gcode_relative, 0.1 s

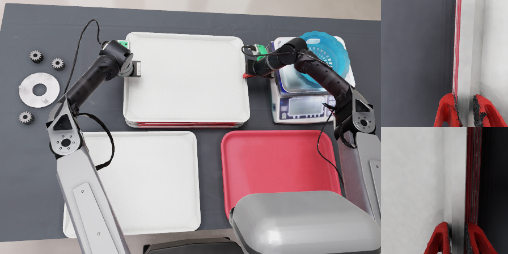R 619 -148 108, 11 27 -96, -4 -96 -27, 8. L 634 288 109, 27 -1 -96, -3 -100 0, 10. Camera 183 206 1010, 27 -14 -95, -7 -99 13

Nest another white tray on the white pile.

T1 G91 G1 X0.0 Y-0.6 Z5.5 A0.0 B0.0 C0.0 S0.0
T2 G91 G1 X0.1 Y-0.6 Z5.4 A0.0 B0.0 C0.0 S0.0
